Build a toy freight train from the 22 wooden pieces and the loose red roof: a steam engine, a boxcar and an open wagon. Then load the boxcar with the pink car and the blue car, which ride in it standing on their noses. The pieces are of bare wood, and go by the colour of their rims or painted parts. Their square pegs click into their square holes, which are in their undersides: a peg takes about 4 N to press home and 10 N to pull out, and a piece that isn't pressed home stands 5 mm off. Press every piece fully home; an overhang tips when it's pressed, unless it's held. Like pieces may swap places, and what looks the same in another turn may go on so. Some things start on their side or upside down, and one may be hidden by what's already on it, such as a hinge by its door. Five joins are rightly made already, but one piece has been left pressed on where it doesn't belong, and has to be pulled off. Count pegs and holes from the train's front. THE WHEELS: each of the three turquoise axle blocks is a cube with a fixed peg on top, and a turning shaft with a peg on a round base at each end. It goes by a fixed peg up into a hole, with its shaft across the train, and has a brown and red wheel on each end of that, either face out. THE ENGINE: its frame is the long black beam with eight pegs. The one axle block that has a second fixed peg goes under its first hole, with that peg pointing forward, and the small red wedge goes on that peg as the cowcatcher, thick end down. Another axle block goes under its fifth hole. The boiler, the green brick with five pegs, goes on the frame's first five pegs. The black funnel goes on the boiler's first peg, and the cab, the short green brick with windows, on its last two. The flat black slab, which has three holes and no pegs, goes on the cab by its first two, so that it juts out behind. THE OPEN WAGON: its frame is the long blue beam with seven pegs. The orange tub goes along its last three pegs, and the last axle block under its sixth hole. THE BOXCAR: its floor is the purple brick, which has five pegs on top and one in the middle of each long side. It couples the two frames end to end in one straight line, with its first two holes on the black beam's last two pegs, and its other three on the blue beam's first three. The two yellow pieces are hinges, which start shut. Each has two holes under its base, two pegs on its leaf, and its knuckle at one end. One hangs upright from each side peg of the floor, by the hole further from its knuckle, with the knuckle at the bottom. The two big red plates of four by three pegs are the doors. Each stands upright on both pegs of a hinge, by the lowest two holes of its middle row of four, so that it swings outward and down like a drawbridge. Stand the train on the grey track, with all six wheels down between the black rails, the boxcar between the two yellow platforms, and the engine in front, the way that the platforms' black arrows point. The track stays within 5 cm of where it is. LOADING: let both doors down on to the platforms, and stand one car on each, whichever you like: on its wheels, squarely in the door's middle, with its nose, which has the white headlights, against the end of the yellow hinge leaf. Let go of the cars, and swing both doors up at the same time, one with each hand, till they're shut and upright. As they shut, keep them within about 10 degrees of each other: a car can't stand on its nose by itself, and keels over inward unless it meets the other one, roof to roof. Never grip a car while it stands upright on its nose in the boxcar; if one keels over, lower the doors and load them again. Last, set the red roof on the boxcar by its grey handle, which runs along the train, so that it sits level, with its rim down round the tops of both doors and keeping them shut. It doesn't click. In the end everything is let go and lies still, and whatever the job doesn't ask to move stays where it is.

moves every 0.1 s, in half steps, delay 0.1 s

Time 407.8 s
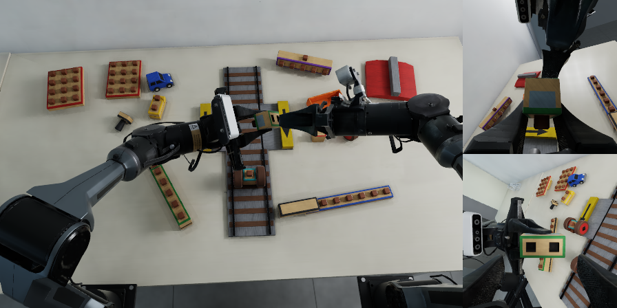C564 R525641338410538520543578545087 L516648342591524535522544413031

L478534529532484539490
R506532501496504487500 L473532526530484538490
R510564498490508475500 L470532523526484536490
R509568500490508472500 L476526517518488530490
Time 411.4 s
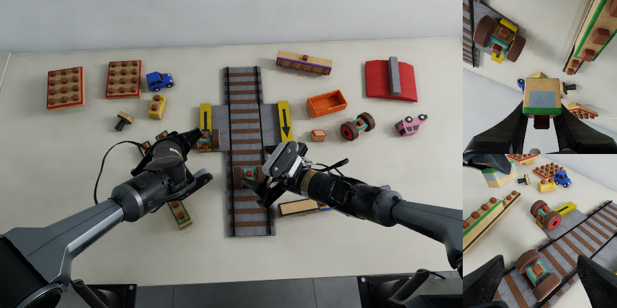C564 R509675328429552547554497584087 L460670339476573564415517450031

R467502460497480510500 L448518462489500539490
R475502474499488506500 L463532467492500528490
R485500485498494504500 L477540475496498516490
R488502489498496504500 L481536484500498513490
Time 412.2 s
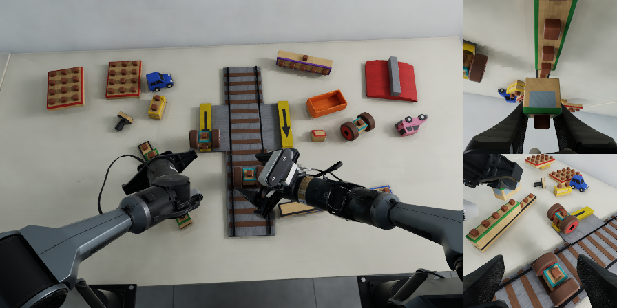C564 R507675324426551543549499587087 L455678332466573560414502449031

R490502493 L493520496501502507490
R488500492 L493520496501502507490
R488500492 L493520496502502505490
R491500495 L492514498
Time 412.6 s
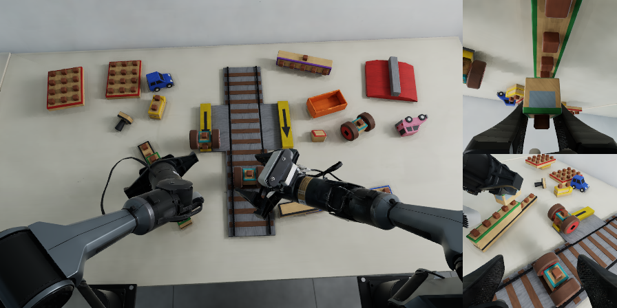C564 R506675324425551543549499587087 L455681332466573560414502449031

R493502496 L492508498502502505490
R493502496 L491504500501502507490
R493500496 L491504500501502507490
R493500496 L491504500501502507490
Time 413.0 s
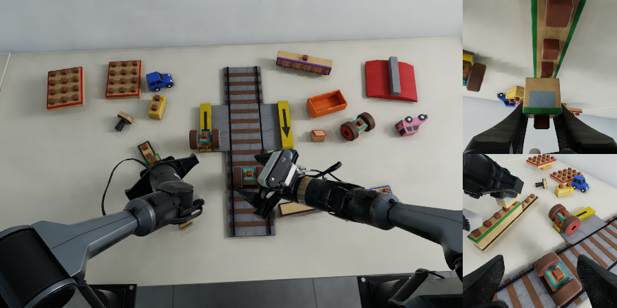C564 R506675324425551542549499587087 L455682331466572560414503449031

R493500496 L491502500501502507490
R493500496 L491502500499502506490
R493500496 L490502502499500506490
R493500496 L490502502501502507490
R495500497 L490502502501500507490
R496500498 L488502501499500506490
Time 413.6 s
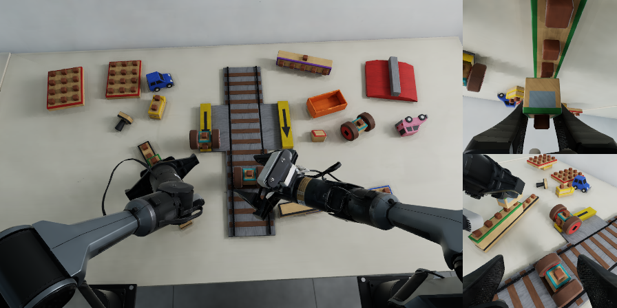C564 R506675323425551542548500588087 L455682331466572560414503449031

L490502502501502507490
L490502502501502507490
L490502502501500507490
L490502502501500507490
L490502502501502507490
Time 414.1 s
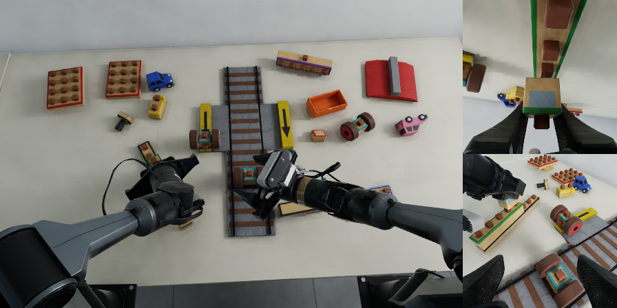C564 R505675323424550542548500588087 L455682331466573560414502449031

L490500502501502507490
L490500502501500507490
L490500502501500507490
L490500502501502507490
L490500502501502507490
L490500502501500507490
L490500502501500507490
L490500502501502507490
L490500502502502505490
L490500502501500507490
L490500502501500507490
L490500502501500507490
L490500502501500507490
L490498502501500507490
L490498502502500505490
L490498502502502505490
L490498502501502507490
L490500502501500507490
L490498502502500505490
L490498502
L490498502501500507490
L490498502501500507490
L490498502502502505490
L490498502502500505490
L490498502501500507490
L490498502502500505490
L490498502501500507490
L490498502501500507490
L490498502502500505490
L490498502502500505490
L490498502501500507490
L490498502501500507490
L488502498502500505490
L486504497503500506490
L487506495503500506490
L491506495503502506490
L493506496501502507490
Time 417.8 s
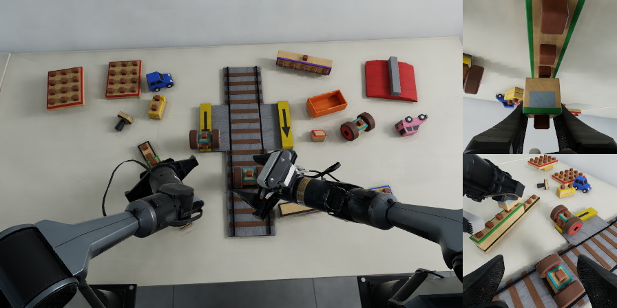C564 R505675323424550542548500588087 L455683331466572560414503449031

L492506498501502507490
L491506500501502507490
L491504500501502507490
L491504500501502507490
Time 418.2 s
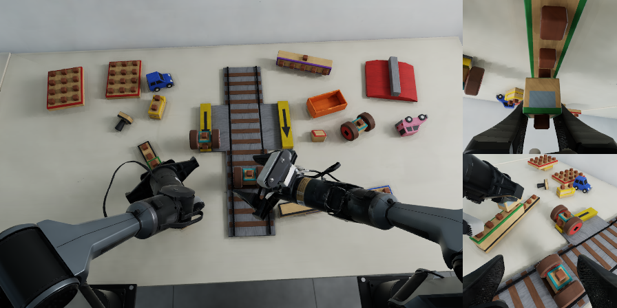C564 R505675323424550542548500588087 L455683330466572561414503449031

L491502500501502507490
L491502500501502507490
L489502499501502507490
L489502499501500507490
L489502499501500507490
L490502502502500505490
L488502501501500507490
L488502501501502507490
L488502501501502507490
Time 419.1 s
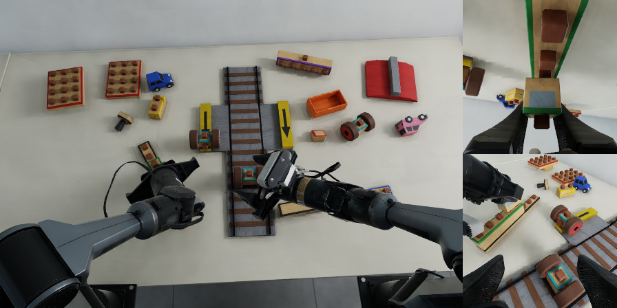C564 R505675323424550542548500588087 L455684330466572561414502449031

L488502501501502507490
L488502501501502507490
L490502502501502507490
L487502500501500507490
L485502499501500507490
L485502499501500507490
L487502500501500507490
L488500501501500507490
L490500502501500507490
L490500502501500507490
L490500502501500507490
L490500502501500507490
L489500503501500507490
L490500502502500505490
L490500502
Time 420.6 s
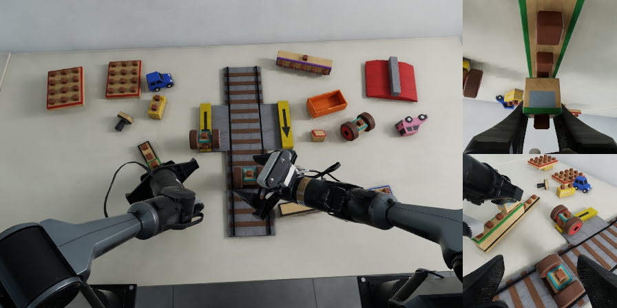C564 R505675323424550542548500588087 L455684330465572561414501449031

L491498500
L491500500
L491500500
L491500500
L491500500
L491500500
L491500500
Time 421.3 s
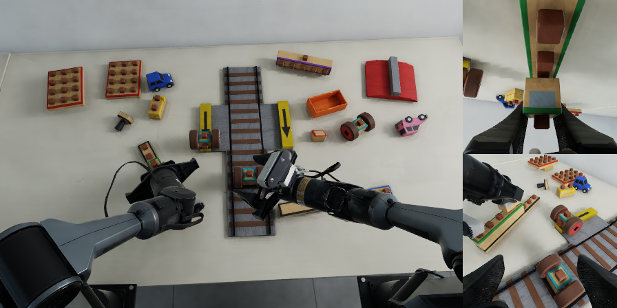C564 R505675323424550542548500588087 L455684330465571561414501449031

L492500498
L494498499
L496498500
L496500500
hold
L496498500
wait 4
L498500499
L502500496
hold
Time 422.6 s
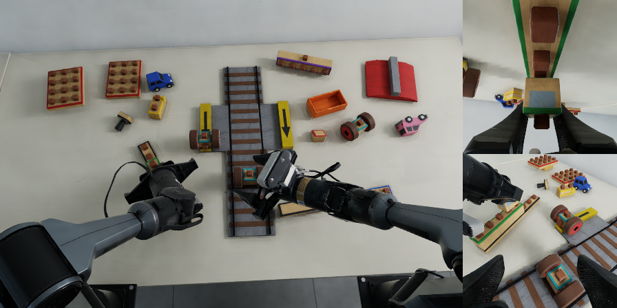C564 R505675323424550542548500588087 L454684330464571561414500449031

hold
hold
hold
hold
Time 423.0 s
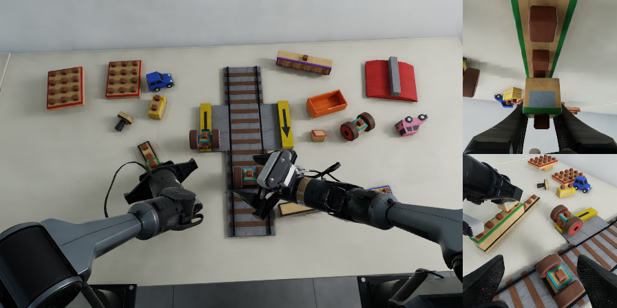C564 R505675323424550542548500588087 L454684330464571561414500449031

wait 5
L500502500
L502506501
L502506501
L502506501
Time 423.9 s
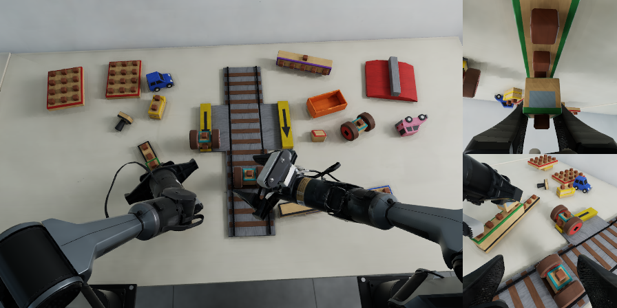C564 R505675323424550542548500588087 L454684330464570561414501448031

L503508499
L503510499
L503512499497502501490
L504514497
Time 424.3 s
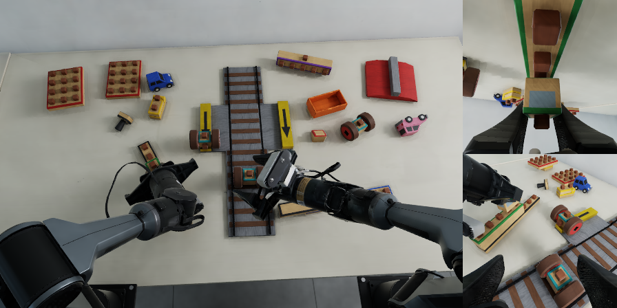C564 R505675323424550542548500588087 L454684330463570561415501448031

L505514496
L505514496
L505516496496504500490
L505516496494504499490
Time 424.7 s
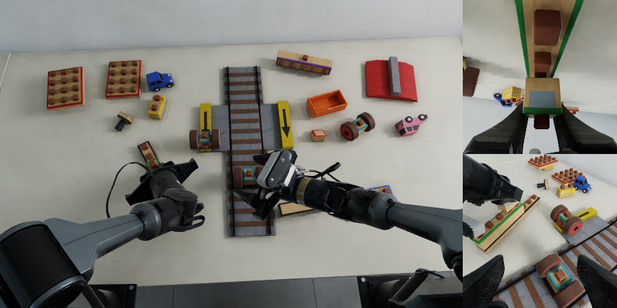C564 R505675323424550542548500588087 L454684330463570561415501448031

L505516496494504499490
L505514496496504500490
L505516496496504500490
L505516496496504500490
L505516496494504499490
L505516496494504499490
L505514496496504500490
L505514496496504500490
L505516496494504499490
L505516496494504499490
L505514496496504500490
L502494496
L498472499498500499490
L497456510497502501490
L495444522
